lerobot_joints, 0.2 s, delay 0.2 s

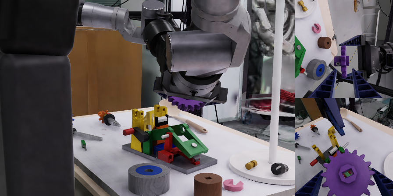R joints -25 -76 74 -112 -36 -17 -75, 268 -116 182, 41 81 -42, 85 -51 -16, 87. L joints -36 35 -39 -82 108 62 87, 309 -47 219, -12 -90 -42, -10 -41 91, 29. Camera -261 -909 385, 47 86 -21, 88 -48 0
{"right_j1.pos": -24.7, "right_j2.pos": -76.0, "right_j3.pos": 74.5, "right_j4.pos": -112.5, "right_j5.pos": -35.8, "right_j6.pos": -16.8, "right_j7.pos": -75.3, "right_grip.pos": 84, "left_j1.pos": -35.9, "left_j2.pos": 35.1, "left_j3.pos": -39.4, "left_j4.pos": -82.0, "left_j5.pos": 108.5, "left_j6.pos": 61.5, "left_j7.pos": 86.9, "left_grip.pos": 28}

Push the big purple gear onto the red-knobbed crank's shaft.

{"right_j1.pos": -24.3, "right_j2.pos": -75.1, "right_j3.pos": 73.5, "right_j4.pos": -111.9, "right_j5.pos": -35.5, "right_j6.pos": -17.9, "right_j7.pos": -76.5, "right_grip.pos": 45, "left_j1.pos": -35.9, "left_j2.pos": 35.1, "left_j3.pos": -39.4, "left_j4.pos": -82.0, "left_j5.pos": 108.5, "left_j6.pos": 61.5, "left_j7.pos": 86.9, "left_grip.pos": 28}
